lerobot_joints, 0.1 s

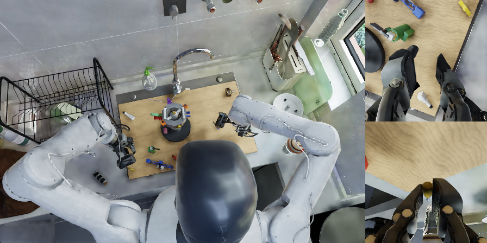R joints 24 -60 -40 -91 7 -9 75, 399 -229 61, -11 -24 -96, 91 -41 0, 11. L joints 111 50 -86 -114 100 -11 44, 293 295 141, -14 -34 -93, -40 88 -26, 21. Camera 50 48 1243, 32 1 -95, 1 -100 -1
{"right_j1.pos": 23.9, "right_j2.pos": -59.9, "right_j3.pos": -39.8, "right_j4.pos": -91.3, "right_j5.pos": 6.6, "right_j6.pos": -9.4, "right_j7.pos": 74.9, "right_grip.pos": 9, "left_j1.pos": 111.4, "left_j2.pos": 50.0, "left_j3.pos": -85.9, "left_j4.pos": -114.1, "left_j5.pos": 99.5, "left_j6.pos": -11.0, "left_j7.pos": 44.3, "left_grip.pos": 17}

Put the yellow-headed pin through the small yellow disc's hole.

{"right_j1.pos": 23.9, "right_j2.pos": -59.9, "right_j3.pos": -39.8, "right_j4.pos": -91.3, "right_j5.pos": 6.6, "right_j6.pos": -9.4, "right_j7.pos": 74.9, "right_grip.pos": 0, "left_j1.pos": 115.3, "left_j2.pos": 48.5, "left_j3.pos": -84.7, "left_j4.pos": -110.4, "left_j5.pos": 95.4, "left_j6.pos": -13.3, "left_j7.pos": 47.1, "left_grip.pos": 17}
